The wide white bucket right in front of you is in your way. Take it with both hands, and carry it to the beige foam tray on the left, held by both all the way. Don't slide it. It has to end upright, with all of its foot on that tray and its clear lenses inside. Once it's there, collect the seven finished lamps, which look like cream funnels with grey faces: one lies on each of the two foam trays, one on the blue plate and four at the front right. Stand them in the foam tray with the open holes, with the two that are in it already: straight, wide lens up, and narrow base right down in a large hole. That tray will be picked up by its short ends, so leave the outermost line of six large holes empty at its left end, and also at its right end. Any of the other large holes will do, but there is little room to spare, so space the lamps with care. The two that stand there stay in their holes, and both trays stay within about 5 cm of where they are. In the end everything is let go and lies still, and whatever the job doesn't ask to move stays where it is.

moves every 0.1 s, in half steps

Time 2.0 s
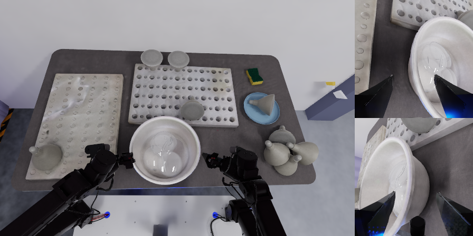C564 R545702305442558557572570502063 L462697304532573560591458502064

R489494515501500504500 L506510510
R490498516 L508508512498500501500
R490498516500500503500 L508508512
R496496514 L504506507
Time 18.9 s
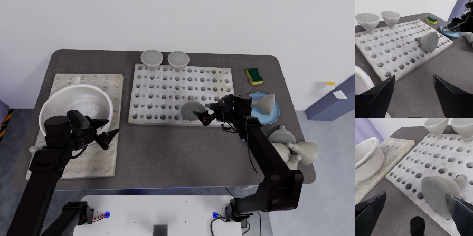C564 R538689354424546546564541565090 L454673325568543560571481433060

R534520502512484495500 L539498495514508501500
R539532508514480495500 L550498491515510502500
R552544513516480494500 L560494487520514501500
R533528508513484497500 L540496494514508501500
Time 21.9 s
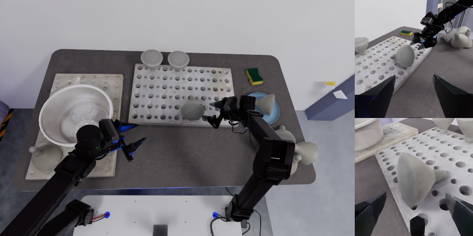C564 R548708362418544537549521584090 L480672318581529551553500415060

R453530525500506500500
R453530528500506500500
R457526527
R472520522
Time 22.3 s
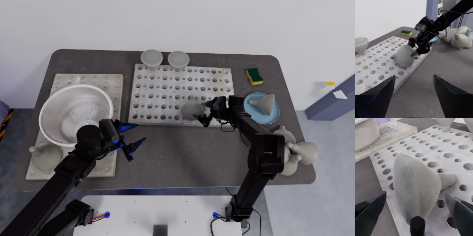C564 R538713366418544538550522583090 L480672318581529551553500415060

R480514517
R492504512
R499500508
R502498506503504500460
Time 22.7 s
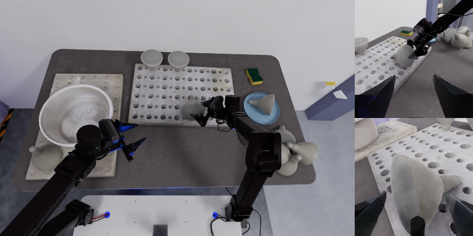C564 R536715367419544538551522583084 L480672318581529551553500415060

R502498506503502500460
R503500503502502499460
R501500502502500499460
R501500502502500499460
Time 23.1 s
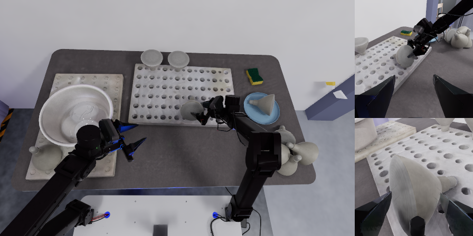C564 R536714368419544539551522583074 L480672318581529551553500415060

R501500502502502499460
R501484502
R501470502
R499442498
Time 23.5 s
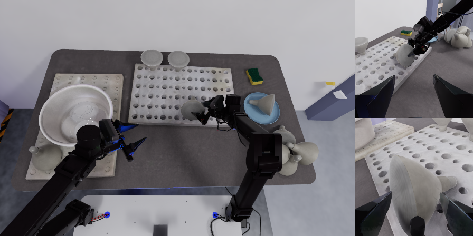C564 R537712368420545540553521582074 L480672318581529551553500415060

R496420498
R496424498
R496442495
R495470494
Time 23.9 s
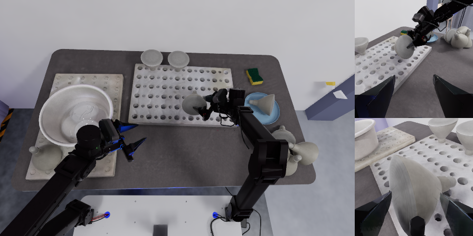C564 R537701368420545541553520582074 L480672318581529551553500415060

R495484494
R495490497
R495488497
R496488498
R496488498
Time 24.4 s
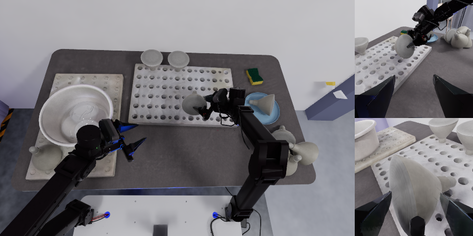C564 R537700368420545540553521582074 L480672318581529551553500415060

R496490498
R496492498
R496494498
R499496498
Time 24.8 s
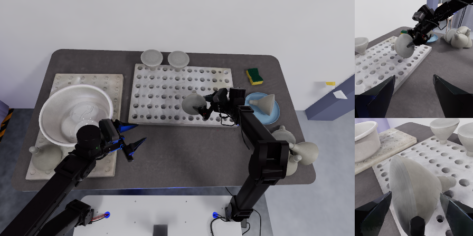C564 R537699368420544540553521582074 L480672318581529551553500415060

hold
hold
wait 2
R495496494496502501490
R489490488490504504490
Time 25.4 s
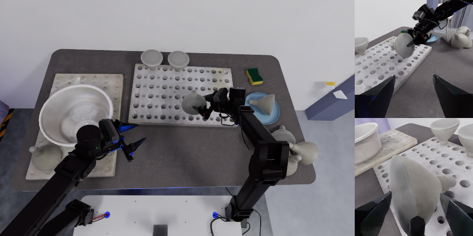C564 R536698367419543540552522582074 L480672318581529551553500415060

R475482474480508507490
R467480462470512511490
R463476458462516512490
R463474458460518512490
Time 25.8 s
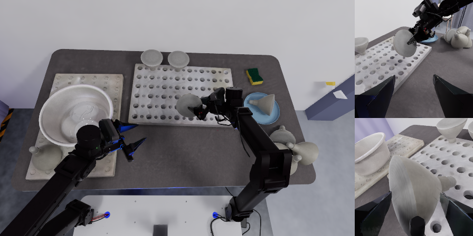C564 R529692360418544537554539574074 L480672318581529551553500415060

R464476459460520512490
R466478458460520512490
R466476458460520512490
R464476459460520512490
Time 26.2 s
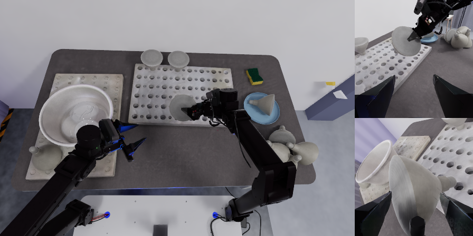C564 R521685352418545535556560557074 L480672318581529551553500415060

R463476458461520510490
R464476459460520509490
R466474461461520510490
R467472462461520510490
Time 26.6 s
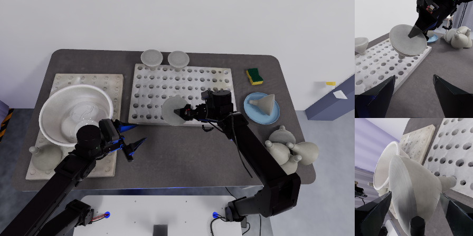C564 R513679342417547531556576534074 L480672318581529551553500415060

R466468464462520512490
R466468464462520512490
R464468465464522510490
R464468465464522510490
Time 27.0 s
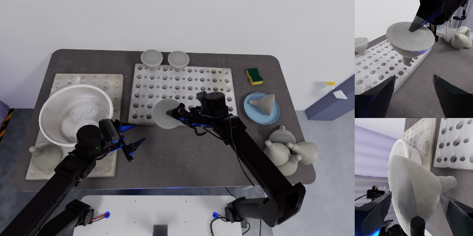C564 R505672333416547528551586509074 L480672318581529551553500415060

R467468465464520510490
R469470468465520509490
R479478479476518505490
R485486489483514502490
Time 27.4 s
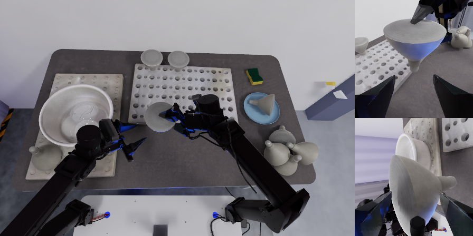C564 R498666326415547526545588488074 L480672318581529551553500415060

R496496501492510499490
R502502506499506498490
R505504509500506497490
R505504509500506497490
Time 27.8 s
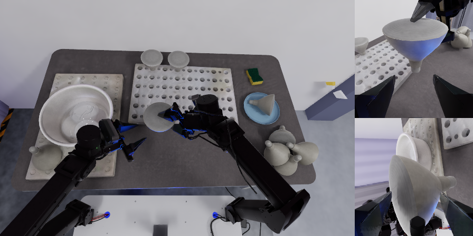C564 R498665326415547525544588485074 L480672318581529551553500415060

R505504509503506497490
R505504509503504497490
R502502506
R501502504
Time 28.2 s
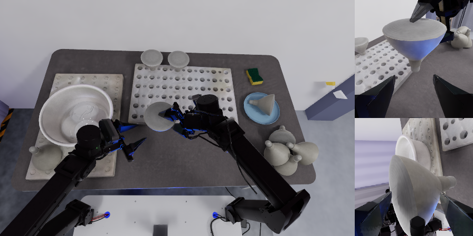C564 R498665326416547527545588484074 L480672318581529551553500415060

R500502503
hold
hold
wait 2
L514506509
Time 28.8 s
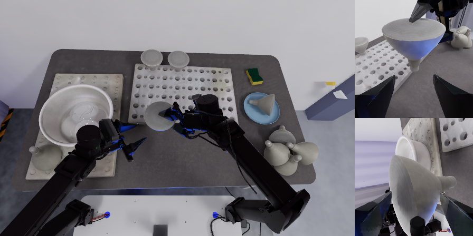C564 R498665327416547528545588485074 L480672318581529550553500415060

L527510516
L545514527500498497494
L556512536502498496494
L541506528
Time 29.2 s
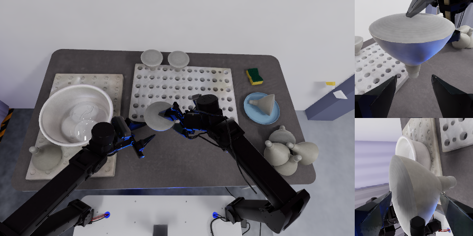C564 R498665327416547528545588485074 L489676323581530550552499415055

L539504529502498496494
L550508533502500496494
L546512531502500499494
L533508522
